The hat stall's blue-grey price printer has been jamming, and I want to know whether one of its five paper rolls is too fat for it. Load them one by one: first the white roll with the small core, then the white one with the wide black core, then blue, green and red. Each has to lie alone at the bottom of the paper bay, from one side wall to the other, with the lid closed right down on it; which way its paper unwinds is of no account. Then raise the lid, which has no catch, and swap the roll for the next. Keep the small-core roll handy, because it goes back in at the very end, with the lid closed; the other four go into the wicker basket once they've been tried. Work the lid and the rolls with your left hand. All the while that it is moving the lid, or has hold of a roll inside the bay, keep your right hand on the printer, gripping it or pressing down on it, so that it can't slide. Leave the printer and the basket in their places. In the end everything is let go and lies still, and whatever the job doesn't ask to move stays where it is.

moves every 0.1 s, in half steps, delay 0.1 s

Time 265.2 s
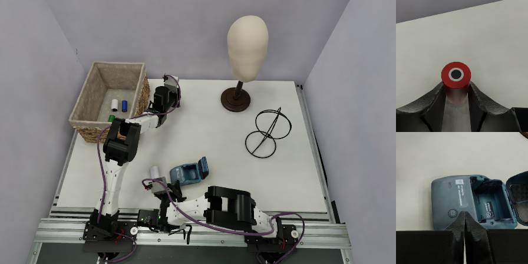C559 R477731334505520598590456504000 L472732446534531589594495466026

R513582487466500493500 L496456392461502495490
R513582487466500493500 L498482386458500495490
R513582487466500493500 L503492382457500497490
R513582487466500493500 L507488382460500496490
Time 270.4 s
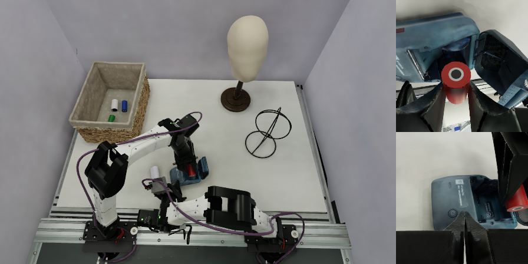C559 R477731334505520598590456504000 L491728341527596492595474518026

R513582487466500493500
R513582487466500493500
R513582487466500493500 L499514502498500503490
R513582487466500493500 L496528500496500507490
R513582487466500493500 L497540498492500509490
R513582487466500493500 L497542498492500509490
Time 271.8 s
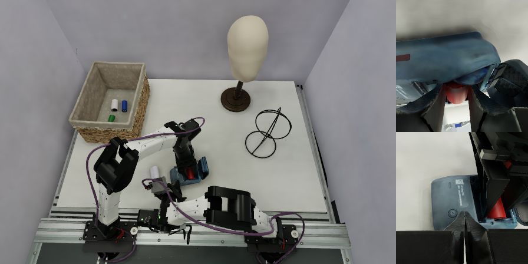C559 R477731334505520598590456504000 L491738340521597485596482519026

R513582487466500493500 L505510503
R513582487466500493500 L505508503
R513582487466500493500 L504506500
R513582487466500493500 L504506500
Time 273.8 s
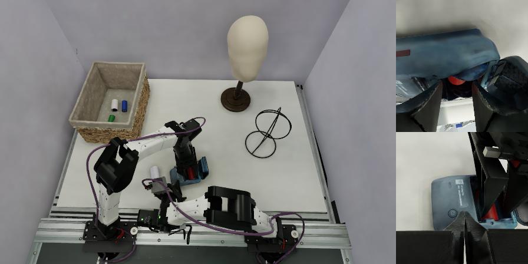C559 R477731334505520598590456504000 L490733340520597489597482518040

R513582487466500493500 L504360535554512500509
R513582487466500493500 L512384533552514504513
R513582487466500493500 L518404532548514506507
R513582487466500493500 L537432535541516506510
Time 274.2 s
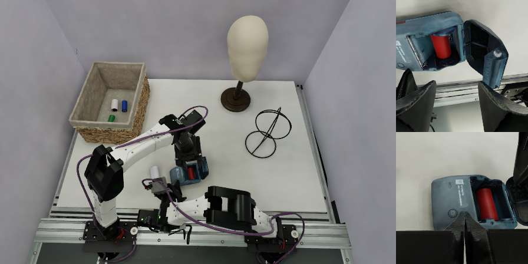C559 R477731334505520598590456504000 L494716344521597509597479508055

R513582487466500493500 L552452534535516508506
R513582487466500493500 L551486532527516510507
R513582487466500493500 L544520527519516514500
R513582487466500493500 L522550521512516519500
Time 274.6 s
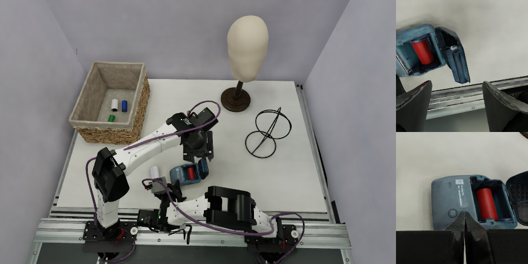C559 R477731334505520598590456504000 L502712347521596520598479498062

R513582487466500493500 L513560525511516516500
R513582487466500493500 L502552523512520512500
R513582487466500493500 L495546523514522508500
R513582487466500493500 L473522516515528507500
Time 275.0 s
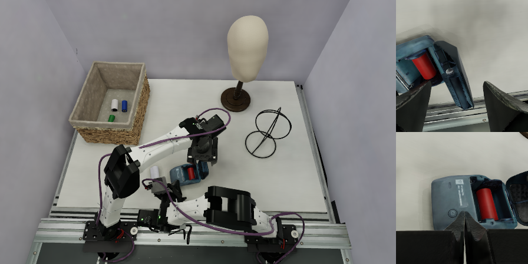C559 R477731334505520598590456504000 L504722347513597519599488490063

R513582487466500493500 L456498510514532504500
R513582487466500493500 L439472507514538499500
R513582487466500493500 L430442506518544494500
R513582487466500493500 L417444505517550496500
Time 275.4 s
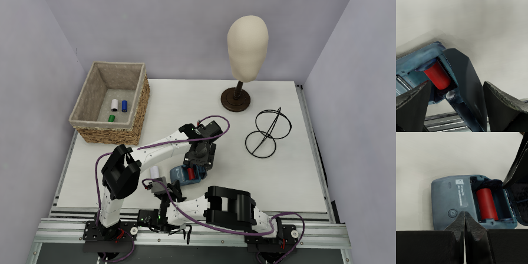C559 R477731334505520598590456504000 L498727346514597520596492474063

R513582487466500493500 L409464503512554503500
R513582487466500493500 L426492499507558507500
R513582487466500493500 L445510501506560509500
R513582487466500493500 L471514505507562504500
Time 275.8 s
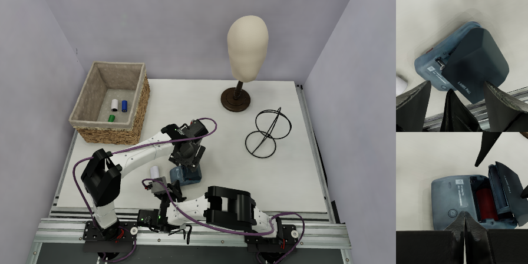C559 R477731334505520598590456504000 L483726344512598518588498452063

R513582487466500493500 L486512508508562503500
R513582487466500493500 L505498510508562498508
R513582487466500493500 L519488507508562495508
R513582487466500493500 L533478499503562495517
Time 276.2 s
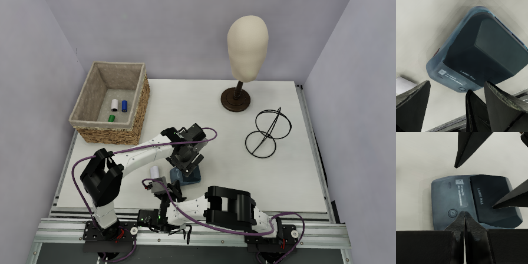C559 R477731334505520598590456504000 L481729343512598515574501433067

R513582487466500493500 L542472493500562496512
R513582487466500493500 L551466489500564496518
R513582487466500493500 L550466488499564497510
R513582487466500493500 L535476489498562499509
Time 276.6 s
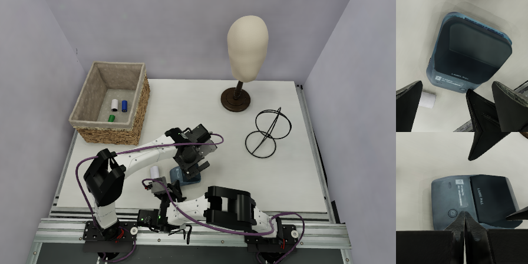C559 R477731334505520598590456504000 L486727342516598511549502413091

R513582487466500493500 L524486491497562501500
R513582487466500493500 L511502497497552501500
R513582487466500493500 L507510500498542499500
R513582487466500493500 L508508503498530496500
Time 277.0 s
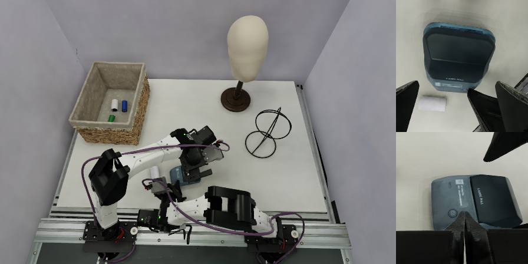C559 R477731334505520598590456504000 L488727341516598506527501404092

R513582487466500493500 L508510503498520496493
R513582487466500493500 L506516501498512496493
R513582487466500493500 L506520501498508496494
R513582487466500493500 L506524501498506496500
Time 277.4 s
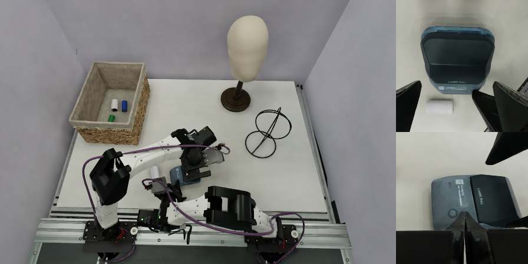C559 R477731334505520598590456504000 L488729341517599505521501402086

R513582487466500493500 L508522503499504494500
R513582487466500493500 L510516504499504494500
R513582487466500493500 L510510504499504494500
R513582487466500493500 L510502504499504494500
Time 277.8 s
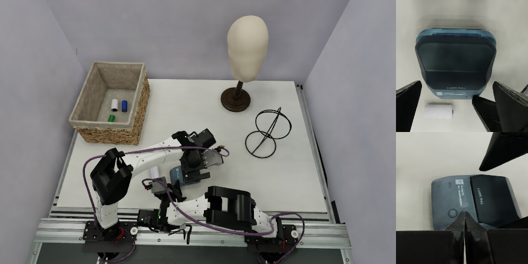C559 R477731334505520598590456504000 L488731341516599504520501402086

R513582487466500493500 L510502504499504494500
R513582487466500493500 L508502503499504494500
R513582487466500493500 L508502503
R513582487466500493500 L506502501
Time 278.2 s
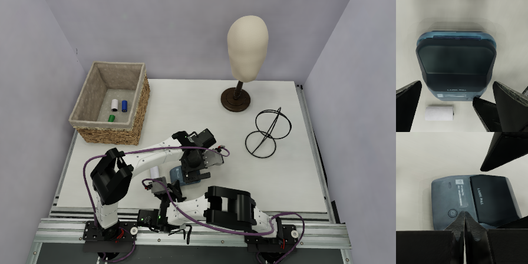C559 R477731334505520598590456504000 L488731341518598504519501402086

R513582487466500493500
R513582487466500493500
R513582487466500493500
R513582487466500493500
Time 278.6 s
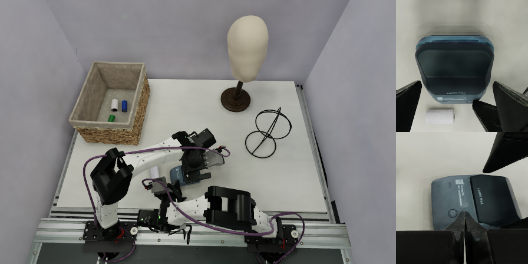C559 R477731334505520598590456504000 L489732341519598504518500402086

R513582487466500493500
R513582487466500493500
R513582487466500493500
R513582487466500493500
R513582487466500493500 L498498499499500502482
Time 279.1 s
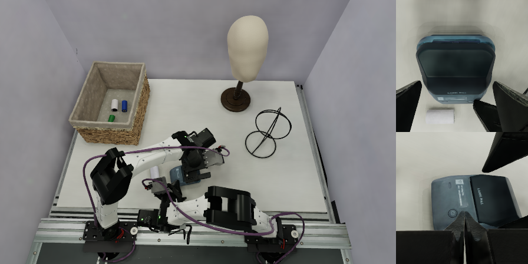C559 R477731334505520598590456504000 L489732341519598503518500402086

R513582487466500493500 L498498499499500502482
R513582487466500493500 L498498499499500502479
R513582487466500493500 L498498499500500500491
R513582487466500493500 L499498497499500502494
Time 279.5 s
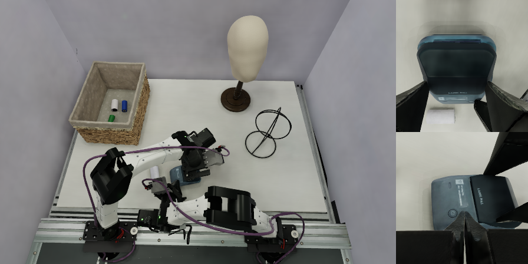C559 R477731334505520598590456504000 L489732341519598504518500402066

R513582487466500493500
R513582487466500493500
R513582487466500493500
R513582487466500493500 L504486500501500498506
R513582487466500493500 L508472503501500494500
R513582487466500493500 L513462506502500489500
R513582487466500493500 L520452510504500486500
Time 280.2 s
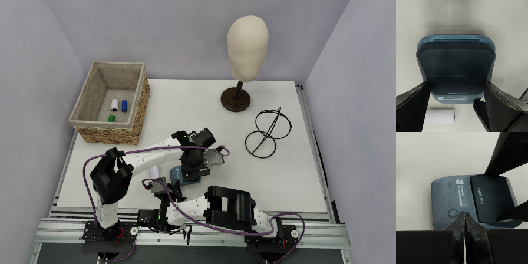C559 R477731334505520598590456504000 L489732341519598503518500402063

R513582487466500493500 L529444511504500482500
R513582487466500493500 L538436514505500480500
R513582487466500493500 L547436515508500476500
R513582487466500493500 L551440517508500476500
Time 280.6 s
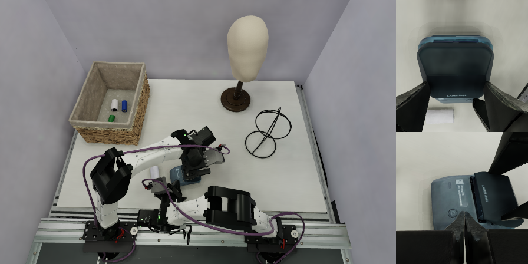C559 R477731334505520598590456504000 L490730341521598502518498402063

R513582487466500493500 L551448517509498477500
R513582487466500493500 L546454517509498477500
R513582487466500493500 L551456517509500477500
R513582487466500493500 L552460518511500479500
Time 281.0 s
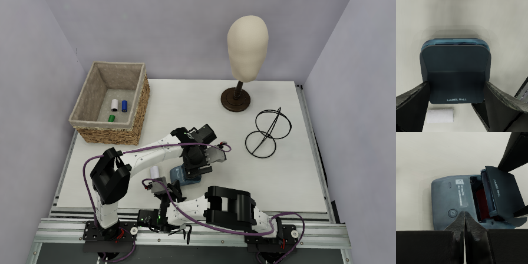C559 R477731334505520598590456504000 L492728342524597502519497402063

R513582487466500493500 L558460520510500476500
R513582487466500493500 L563460520511500474500
R513582487466500493500 L564462523511500474500
R513582487466500493500 L560464521511500474500
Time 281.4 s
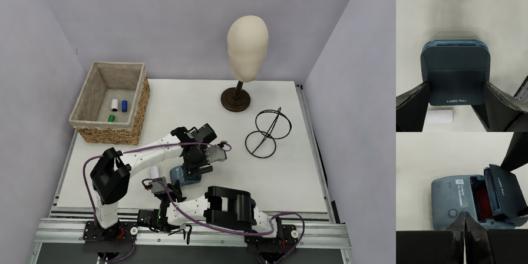C559 R477731334505520598590456504000 L492727342525597502519497402063

R513582487466500493500 L559464522512500477500
R513582487466500493500 L557466521512500477500
R513582487466500493500 L556466523512500477500
R513582487466500493500 L555468522512502477500
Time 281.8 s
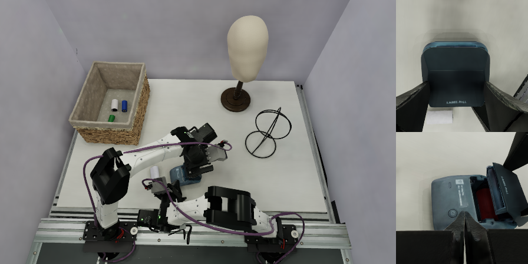C559 R477731334505520598590456504000 L493726342526597502519497402063

R513582487466500493500 L553468521512502477500
R513582487466500493500 L551470520513502480500
R513582487466500493500 L541476518511502483500
R513582487466500493500 L526484516509500489500
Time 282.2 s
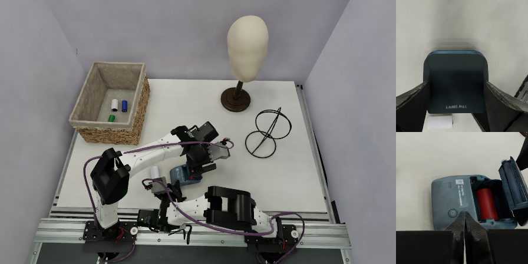C559 R477731334505520598590456504000 L499723343533594504519498402063

R513582487466500493500 L507492511507500497500
R513582487466500493500 L495496509
R513582487466500493500 L491498506
R513582487466500493500 L491498506
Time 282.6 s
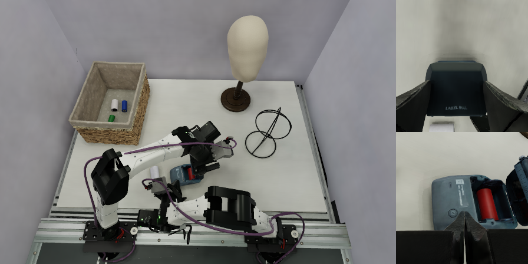C559 R477731334505520598590456504000 L501723343536593505518499402063

R513582487466500493500 L492498505
R513582487466500493500 L492498505
R513582487466500493500 L492498505
R513582487466500493500 L492498505
R513582487466500493500 L492498505
R513582487466500493500 L492498505
R513582487466500493500 L493498503
R513582487466500493500 L493498503501500503514
R513582487466500493500 L493498503502500501513
R513582487466500493500 L493502500499498502524
R513582487466500493500 L490510489492498502515
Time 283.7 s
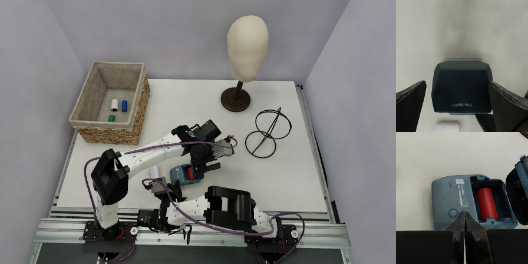C559 R477731334505520598590456504000 L502721347536593511518504402078

R513582487466500493500 L476474478485486505510
R513582487466500493500 L466434472479476508500
R513582487466500493500 L456428473476462509493
R513582487466500493500 L452440475476452509493
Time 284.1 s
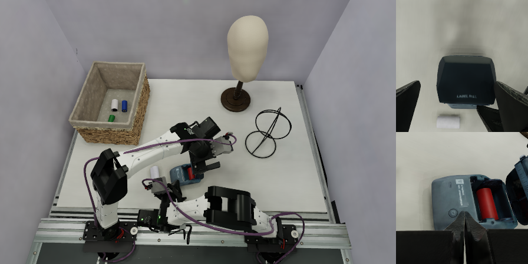C559 R477731334505520598590456504000 L500716347535593511522503403088

R513582487466500493500 L440482468474444512487
R513582487466500493500 L437502466473442516491
R513582487466500493500 L443504470477438514486
R513582487466500493500 L445502471478438512491
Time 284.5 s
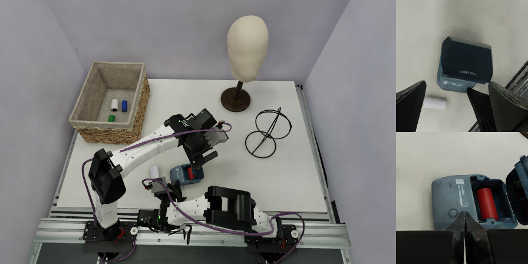C559 R477731334505520598590456504000 L494711347529595512547497412073

R513582487466500493500 L446506474478436512486
R513582487466500493500 L446510474478436512492
R513582487466500493500 L447516475479434511488
R513582487466500493500 L449520473481434512493
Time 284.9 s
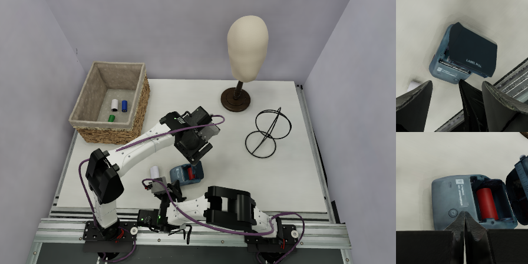C559 R477731334505520598590456504000 L489711347523596514569494428058

R513582487466500493500 L452520475482434510489
R513582487466500493500 L457520478486434508493
R513582487466500493500 L460522480487434506489
R513582487466500493500 L462524481487434506493
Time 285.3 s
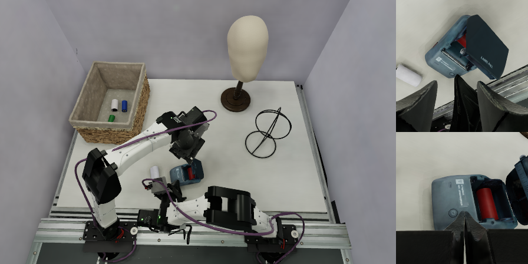C559 R477731334505520598590456504000 L484714347516598515586493450046

R513582487466500493500 L469526486491434504491
R513582487466500493500 L474530489493434503495
R513582487466500493500 L479540485493434503493
R513582487466500493500 L484548483496432502500
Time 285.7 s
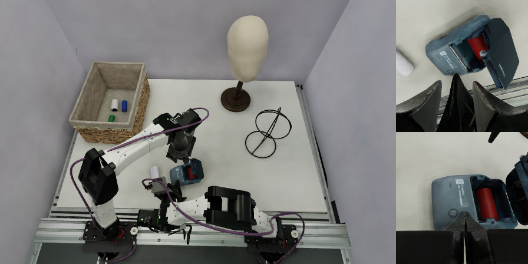C559 R477731334505520598590456504000 L481717347511598516596494473037

R513582487466500493500 L501548484502434501500
R513582487466500493500 L514548485506438501500
R513582487466500493500 L544532490515446502500
R513582487466500493500 L567520490520454503500
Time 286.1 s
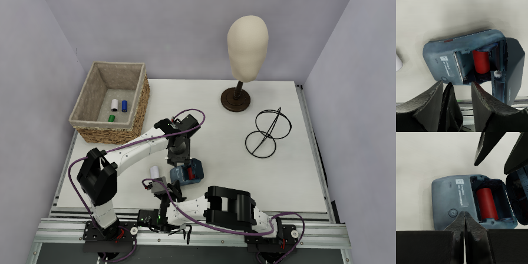C559 R477731334505520598590456504000 L482723346505598521600494503034

R513582487466500493500 L578516492515464507500
R513582487466500493500 L575514500510472511500
R513582487466500493500 L549516504503478511500
R513582487466500493500 L513520494499484513500
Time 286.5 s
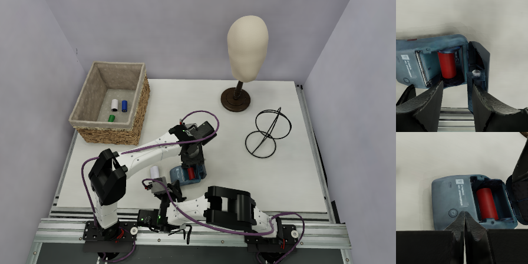C559 R477731334505520598590456504000 L497722347504595530599492512034

R513582487466500493500 L485520486494488513500
R513582487466500493500 L467524477495490511500
R513582487466500493500 L462530474495492509500
R513582487466500493500 L454534472496494507500
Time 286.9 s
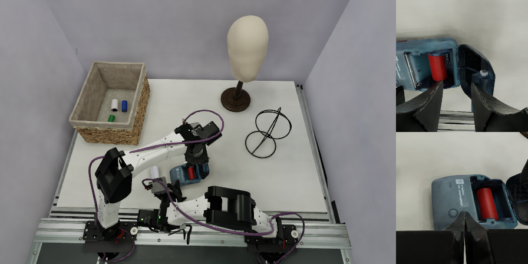C559 R477731334505520598590456504000 L496723347502595530599493515034

R513582487466500493500 L457526474498494503500
R513582487466500493500 L468510483
R513582487466500493500 L482508491502494497500
R513582487466500493500 L486514492503494495500
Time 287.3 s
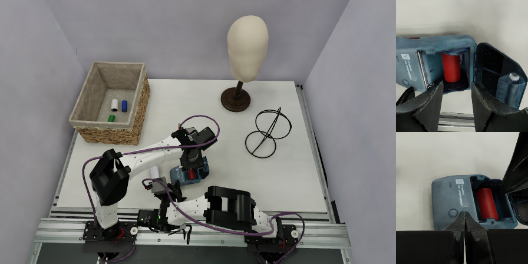C559 R477731334505520598590456504000 L492727344501595530599494516034

R513582487466500493500 L486524492503496495500
R513582487466500493500 L487528490503496495500
R513582487466500493500 L491522492503496495500
R513582487466500493500 L493514496502494497500
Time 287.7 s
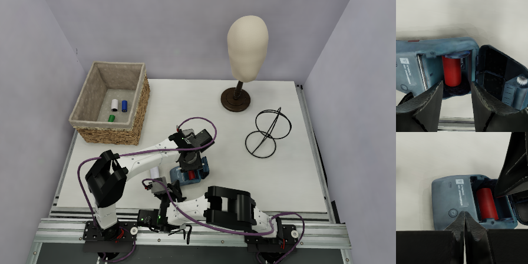C559 R477731334505520598590456504000 L492730344504595532598491516034

R513582487466500493500 L491508495
R513582487466500493500 L489506491
R513582487466500493500 L486506489
R513582487466500493500 L484506488498496503500
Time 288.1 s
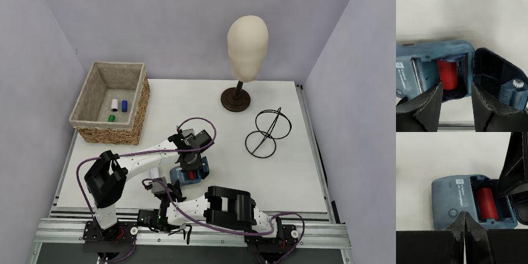C559 R477731334505520598590456504000 L492730345506594533598489516034

R513582487466500493500 L486506489
R513582487466500493500 L488504493
R513582487466500493500 L491502495
R513582487466500493500 L493502496
